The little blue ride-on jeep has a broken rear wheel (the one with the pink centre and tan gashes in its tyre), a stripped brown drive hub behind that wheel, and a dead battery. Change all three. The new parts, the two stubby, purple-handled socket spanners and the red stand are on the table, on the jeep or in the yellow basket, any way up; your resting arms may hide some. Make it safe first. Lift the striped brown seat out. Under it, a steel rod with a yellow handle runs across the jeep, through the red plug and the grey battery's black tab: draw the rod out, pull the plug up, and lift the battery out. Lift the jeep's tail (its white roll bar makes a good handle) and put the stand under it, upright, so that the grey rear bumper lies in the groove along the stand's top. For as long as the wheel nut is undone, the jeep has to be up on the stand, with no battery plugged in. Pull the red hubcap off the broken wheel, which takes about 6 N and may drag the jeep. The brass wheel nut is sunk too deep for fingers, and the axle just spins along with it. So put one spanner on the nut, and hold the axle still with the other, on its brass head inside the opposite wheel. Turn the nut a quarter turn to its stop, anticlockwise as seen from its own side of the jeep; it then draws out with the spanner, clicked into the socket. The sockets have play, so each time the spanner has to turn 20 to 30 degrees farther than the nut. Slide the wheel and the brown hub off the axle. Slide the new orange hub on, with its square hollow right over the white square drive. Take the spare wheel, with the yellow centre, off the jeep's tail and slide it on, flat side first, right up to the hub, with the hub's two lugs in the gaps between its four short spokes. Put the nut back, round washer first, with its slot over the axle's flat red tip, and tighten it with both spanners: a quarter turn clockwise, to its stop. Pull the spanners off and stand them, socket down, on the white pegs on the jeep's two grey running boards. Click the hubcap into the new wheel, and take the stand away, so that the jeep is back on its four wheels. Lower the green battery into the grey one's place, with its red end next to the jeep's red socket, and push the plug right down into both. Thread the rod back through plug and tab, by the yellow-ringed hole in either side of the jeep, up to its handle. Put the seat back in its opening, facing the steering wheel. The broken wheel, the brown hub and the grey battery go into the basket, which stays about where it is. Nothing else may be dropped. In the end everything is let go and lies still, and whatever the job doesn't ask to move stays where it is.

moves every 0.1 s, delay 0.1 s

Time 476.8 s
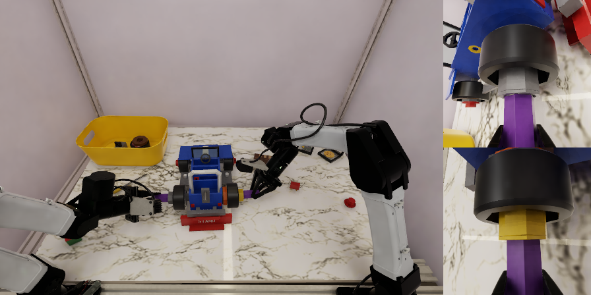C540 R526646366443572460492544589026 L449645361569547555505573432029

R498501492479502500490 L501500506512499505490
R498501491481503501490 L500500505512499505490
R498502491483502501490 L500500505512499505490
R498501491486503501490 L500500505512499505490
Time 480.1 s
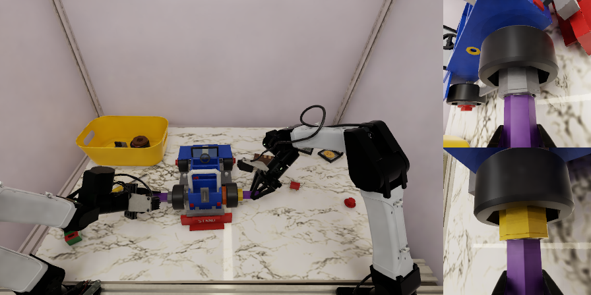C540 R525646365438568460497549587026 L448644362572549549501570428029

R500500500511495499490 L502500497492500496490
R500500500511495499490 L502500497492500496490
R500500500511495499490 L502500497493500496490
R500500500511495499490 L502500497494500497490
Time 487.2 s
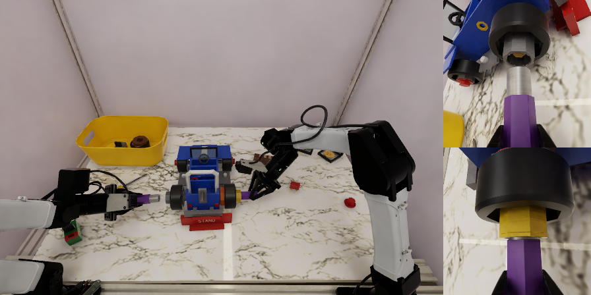C540 R524646365440572465492539592026 L435643358573549547511560420029

L497478493475485488490
L497477493475485488490
L497476492475485488490
L497477493474485488490
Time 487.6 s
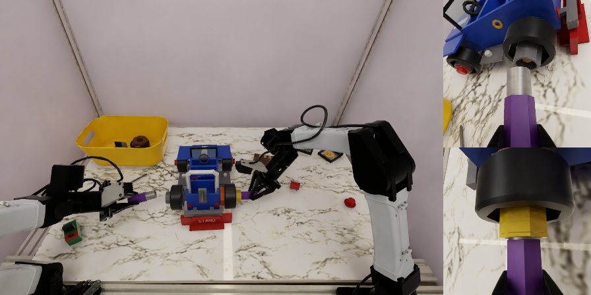C540 R524646365440572465492539592026 L433637355572552546529537412029

L497477493474484488490
L498477492474484488490
L498476492475484488490
L497475492475484488490
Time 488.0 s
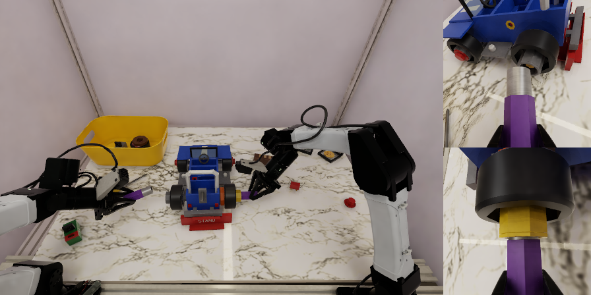C540 R524646365440572465492539592026 L432633352571555543545512411029

L497475493476484488490
L498474493476484488490
L499474492476484488490
L500473492476484488490
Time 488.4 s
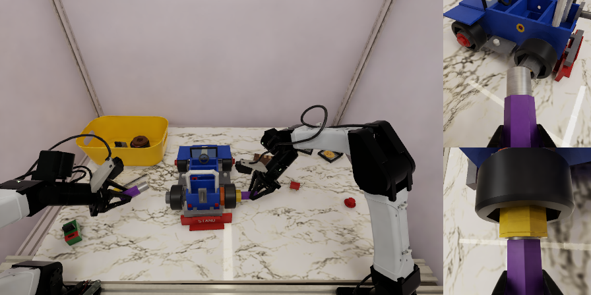C540 R524646365440572465492539592026 L431629351570558542556491418029

L500472492476484489490
L500472492476484489490
L500472493476483489490
L500473493476483489490
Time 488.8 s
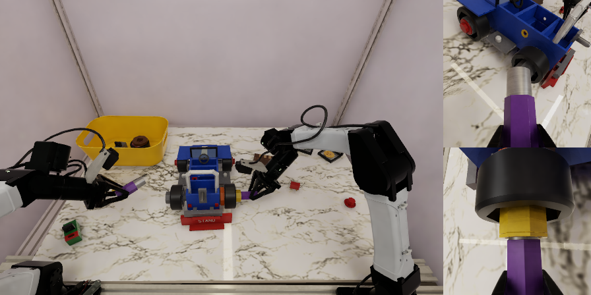C540 R524646365440572465492539592026 L431622349570560539566465434029

L500473493476483489490
L500473494476483490490
L501473495476484490490
L502474495475484490490
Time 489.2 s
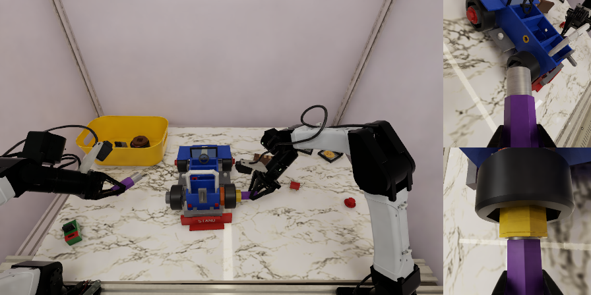C540 R524646365440572465492539592026 L431615347570562536571447454029

L503475495475484490490
L504474496474484491490
L506474497474485491490
L507474499474485491490
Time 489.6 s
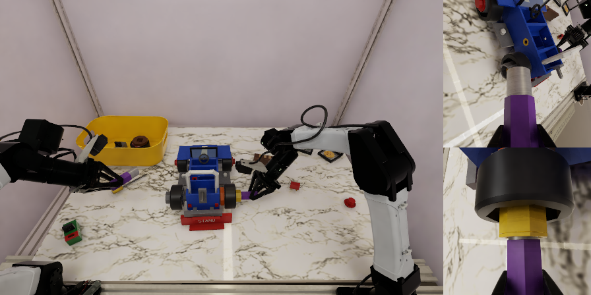C540 R524646365440572465492539592026 L431609347569564532571433480029

L509476499474486492490
L512477499474486492490
L513477501474487493490
L514479503474487493490
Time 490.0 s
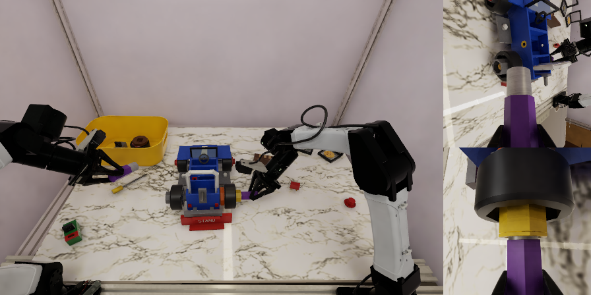C540 R524646365440572465493539592026 L433604349570566526567426507029

L514481505474487494490
L516484506474487494490
L516486507473487495490
L517488508474486496490
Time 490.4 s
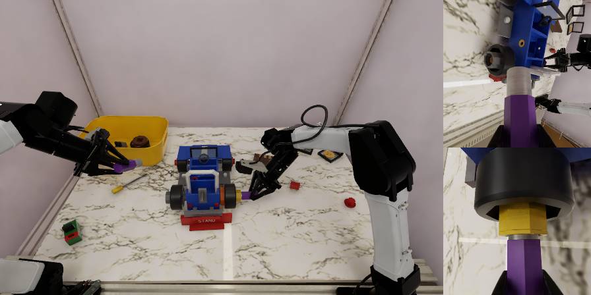C540 R525646365441573465493538592026 L437600353571568518561428534029

L517490509474486496490
L517493508474486497490
L516494509474485497490
L516495509474485498490
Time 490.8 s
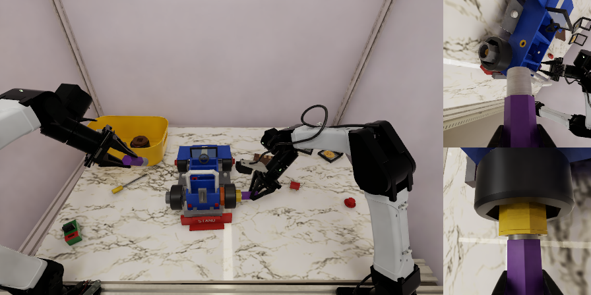C540 R525646365441573465493538592026 L441600357571570512554436555029

L516496508474485499490
L516496508474485499490
L516498508474485500490
L515499508475484500490
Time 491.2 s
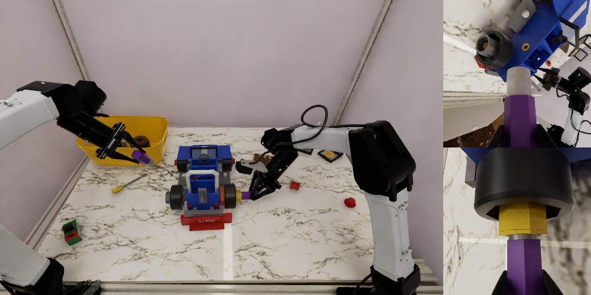C540 R525646365441573465493538592026 L445601363570571504542454578029

L515500507475484501490
L515500507475484501490
L515500507474484502490
L515501507474484502490
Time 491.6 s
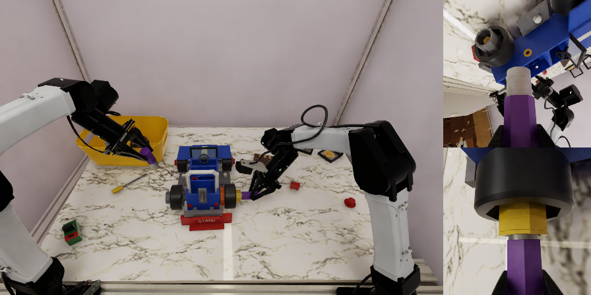C540 R525646365441573465493538592026 L448603367570572499531471591029

L515502506474483503490
L516504506475484503490
L517506508477486503490
L520512514482490503490
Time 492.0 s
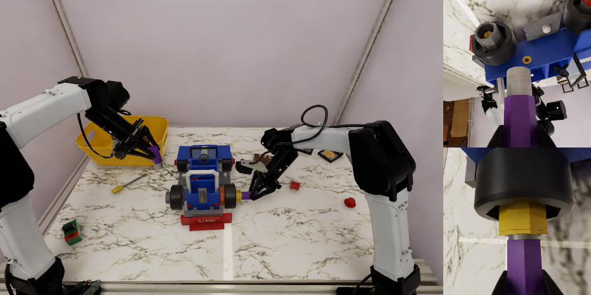C540 R525646365441573465493538592026 L452606372569573494516493598029

L523517519486494502490
L522515516490497502490
L522516517495500501490
L521514517
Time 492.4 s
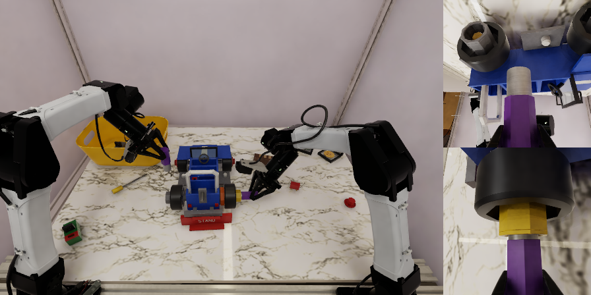C540 R525646365441572465493538592026 L457615380567573487510509599029

L521512517500502499490
L517507513
L516505510
L514503507
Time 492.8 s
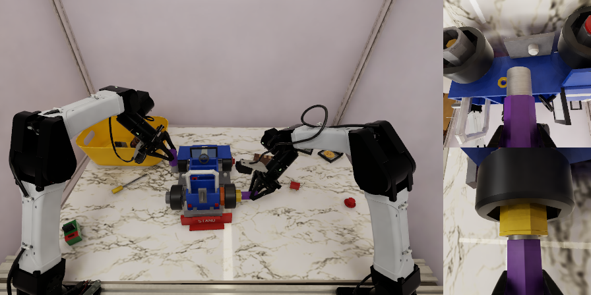C540 R525646365440572465493539592026 L461621385567573486511510599029

L514502506501502499490
L514502505
L513501504
L511498502
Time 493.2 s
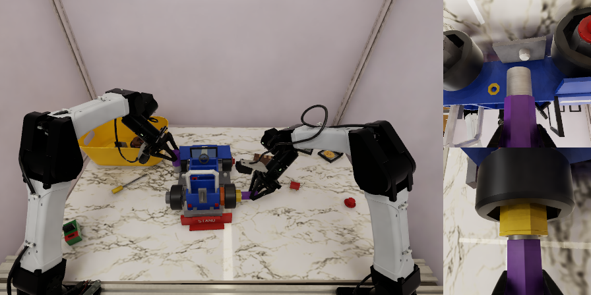C540 R525646365440572465493539592026 L462624388567573486511509599029

L510498501
L510498500
L511500500
L510501499
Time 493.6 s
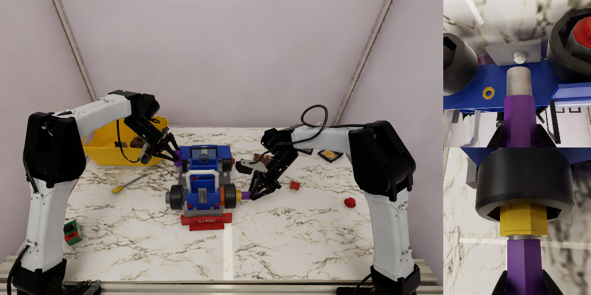C540 R525646365440572465493539592026 L463625389567573486511508599029

L510499498
L508498497
L508497496
L508497495
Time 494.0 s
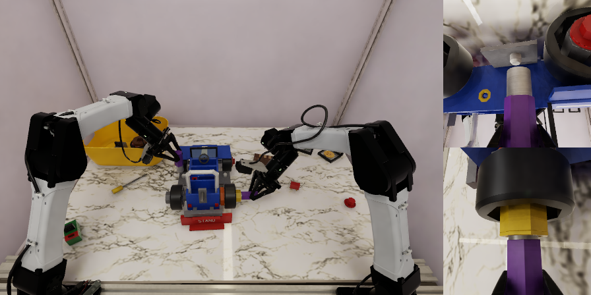C540 R524646365440572465493539592026 L464626390567573487512507599029

L507497495
L507497495
L507497495
L507497495
L507497495
L507497495
L507497495
L507497495
L507496495
L505496497
L502496498
L500497499
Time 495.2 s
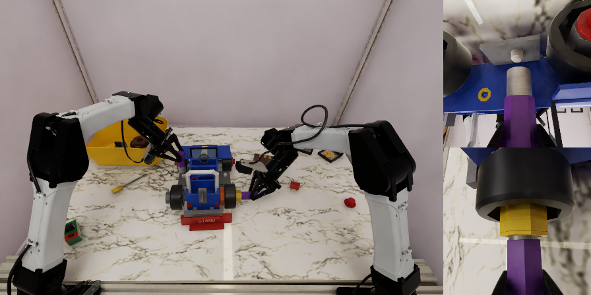C540 R524646365440572465493539592026 L465626389567573486513507599029

L500497499
L500497499
L499497499
L500497499
L500497499
L500497499
L500497499
L500497499
L499497499
L499498499
L500500499
hold
hold
L499500498
L499500498
L499500498
L499500498
L499500498
L499500498
L499500498
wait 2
L501504499
L502509498499501500490
L503512498
L504513499
L504511500
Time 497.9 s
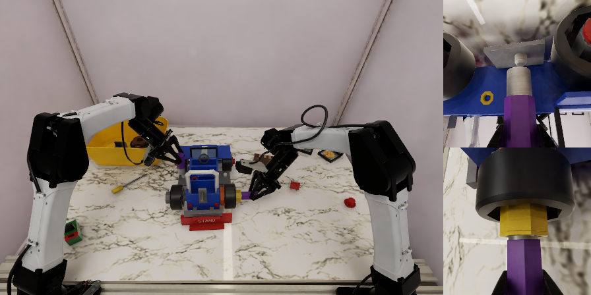C540 R524646365440572465493539592026 L465628388567573484512510599029

L504511501
L504511501
L504509501
L504510501
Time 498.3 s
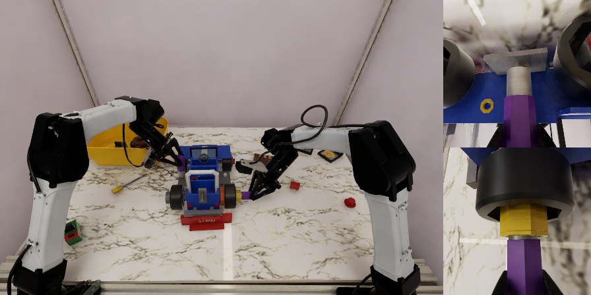C540 R524646365440572465493539592026 L465630388567573484513510599029

L503511500
L503510499
L502509499
L502507499
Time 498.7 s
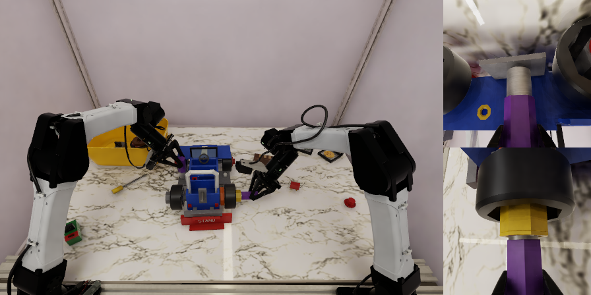C540 R524646365440572465493539592026 L466632388567572484513509599029

L501505500
L501504500
L501504500
L501504500
L501504500
L501504500
L501504500
L501503500
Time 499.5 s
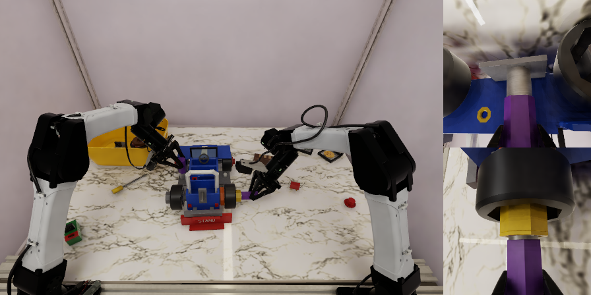C540 R524646365440572465493539592026 L466633388567572484513509599029

L501503500
L501503500
L501503500
L501503500
L501503500
L501503500
L501502500
L501503500
L500503500
L500502500
L500502500500500501514
L500502500500500501512
L500502500500500501512
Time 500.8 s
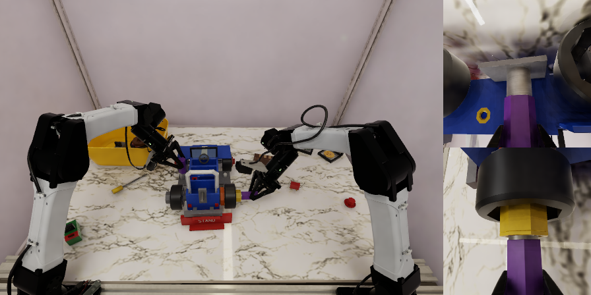C540 R524646365440572465493539592026 L466633388567572484513509599041

L500502501
L498501501
L498501501
L492489497
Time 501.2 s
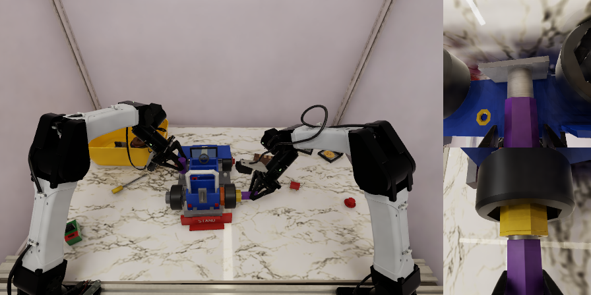C540 R524646365440572465493539592026 L467633387567572484513509599041

L486477493
L481468488501501500500
L476458486503502500500
L475455484509506498500
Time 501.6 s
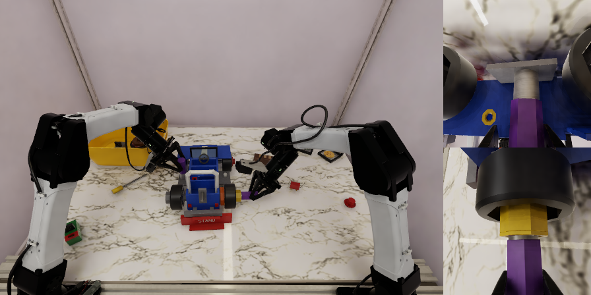C540 R524646365440572465493539592026 L465632385566573481514513598041

L474456482514510496500
L477464480518515495500
L479474478520518494500
L480479479522520494500
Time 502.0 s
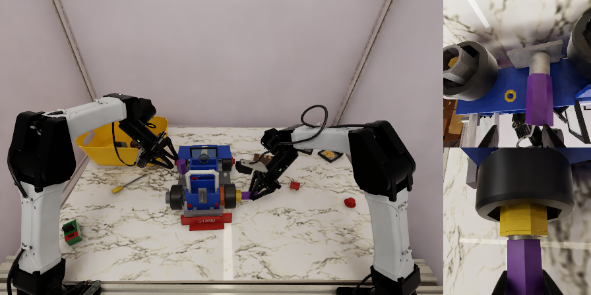C540 R524646365440572465493539592026 L460625381566573483522503598041

L480481480523521493500
L481479482526522492500
L481478483527522491500
L482479482527522491500
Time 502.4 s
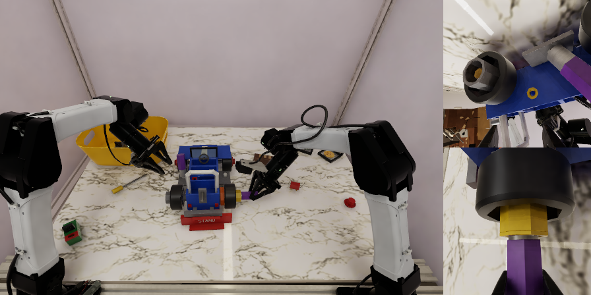C540 R524646365440572465493539592026 L455624373566573482542485590041

L483480483527522491500
L483480483527522491500
L484481483528522491500
L483482482528522491500
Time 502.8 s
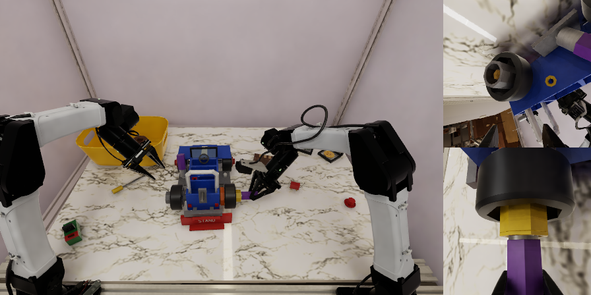C540 R524646365440572465493539592026 L450623367567573482557467575041

L484482482528522490500
L484483483528522490500
L485484484528522490500
L485485483528522490500
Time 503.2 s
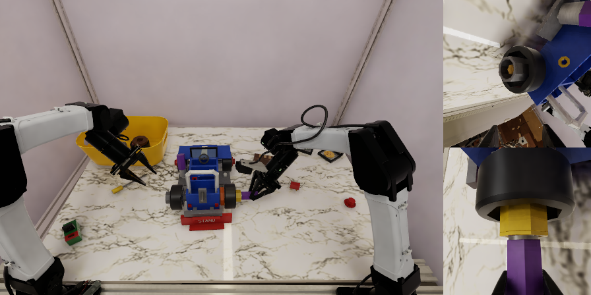C540 R524646365440572465493539592026 L445622360567572484567450555041

L486485482529521490500
L486486481529521490500
L486487482529521490500
L487489484530521490500
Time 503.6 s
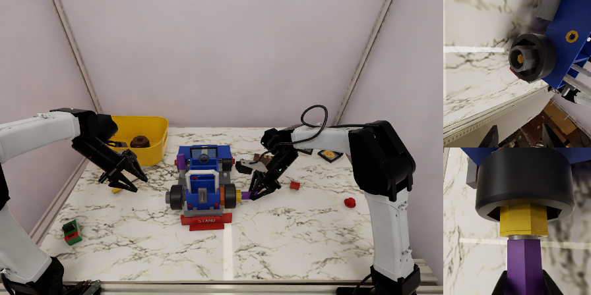C540 R524646365440572465493539592026 L440622354568572485572439533041

L487492485530521491500
L489496486529521491500
L492498490530521491500
L496502496529522491500
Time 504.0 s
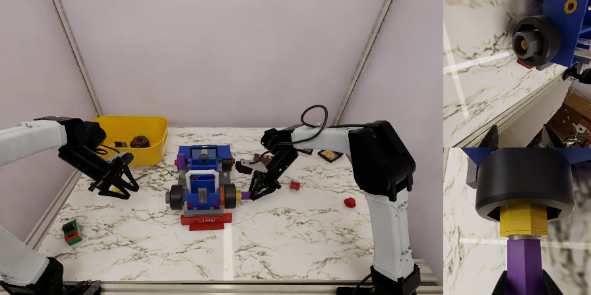C540 R524646365440572465493539592026 L435625348569571488572431503041

L500504502529523491500
L505504509528524491500
L508504513527524491500
L510505515525524491500
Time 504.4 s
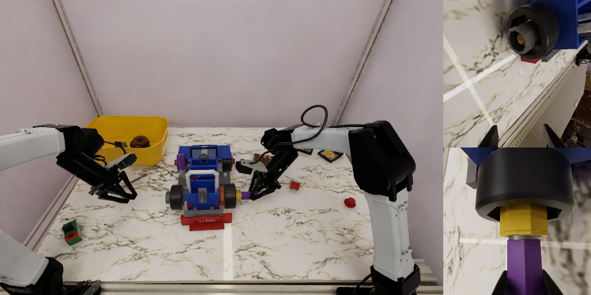C540 R524646365440572465493539592026 L435628348570571489567430474041

L512505515524525491500
L514503516524525491500
L515500517525526490500
L516497521526525489500
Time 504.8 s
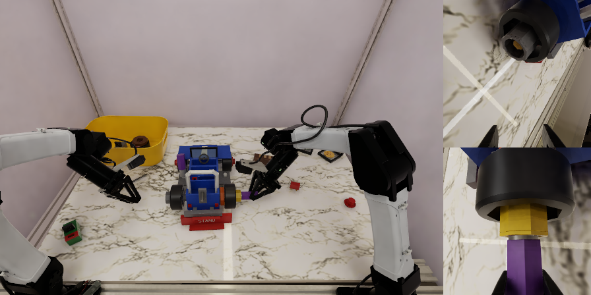C540 R524646365440572465493539592026 L437634350569570483556434451041

L516495523527525489500
L517494523526525489500
L517494522526525488500
L517493522525525488500
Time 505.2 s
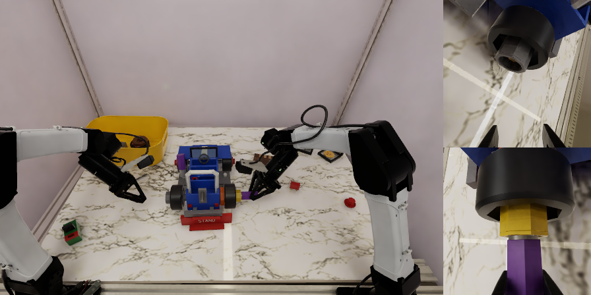C540 R524646365440572465493539592026 L440637355569570480539442428041

L517494521525524488500
L517493520523522488500
L517493519522521488500
L516493515518517489500
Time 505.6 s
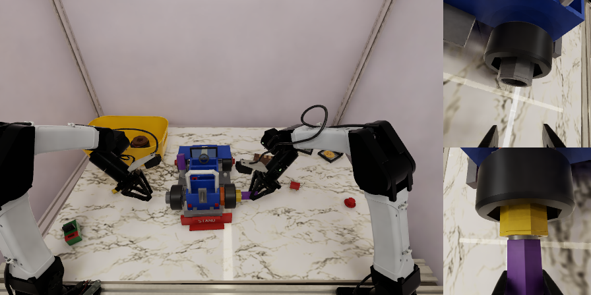C540 R524646365440572465493539592026 L444640360568570478519454413041

L516493512515513490500
L515492509512509491500
L514492508509506492500
L513493507507504493500
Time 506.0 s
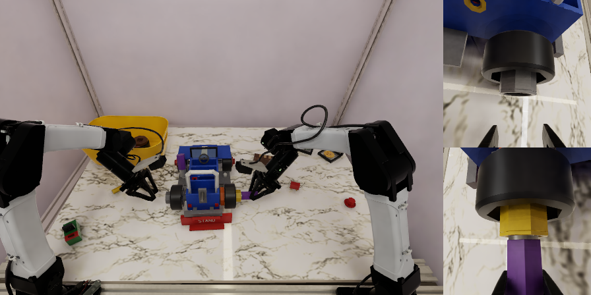C540 R524646365440572465493539592026 L447641362568570478509462408041

L513495505505503494500
L511495504504502494500
L510495503503501494500
L507495502501500495500
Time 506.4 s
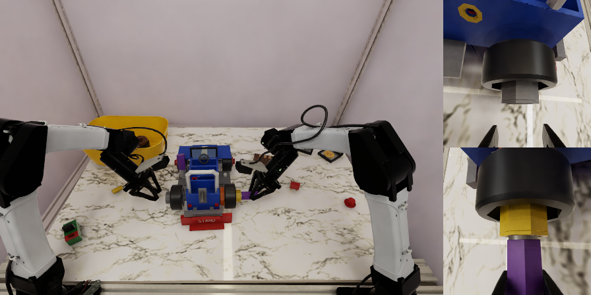C540 R524646365440572465493539592026 L449642362568570478506465407041

L506494501500500495500
L505493500500500495500
L505493500500500495500
L505493500500500495500
L505493500499500495500
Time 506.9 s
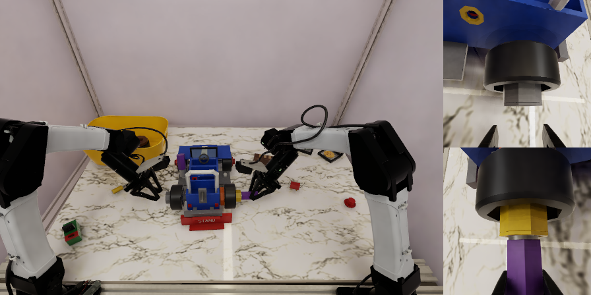C540 R524646365440572465493539592026 L449642363568570479506466406041

L505493500499500495500
L505493500499500495500
L505492500499500495500
L505492500499500495500
L505492500500500495500
L505492500500500495500
L505492500499500495500
L505492500499500495500
L505492500499500495500
L505492500500500495500
L505491500500500495500
L504492500500500496500
L504493500500500496500
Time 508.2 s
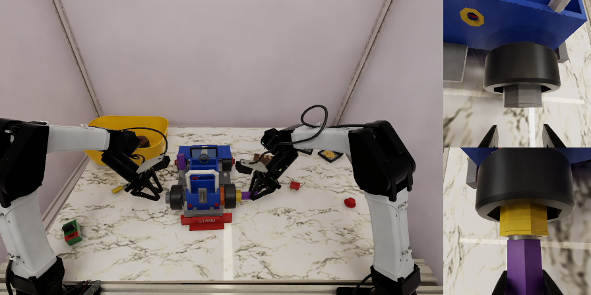C540 R524646365440572465493539592026 L449642363569569479506465406041

L503493500500500496500
L503493500500500496500
L503493500500500497500
L503494500500500497500
L503494500500500497500
L503494500500500497500
L503494500500500497500
L503494500500500497500
L503494500500500497500
L503494500500500497500
L502494500
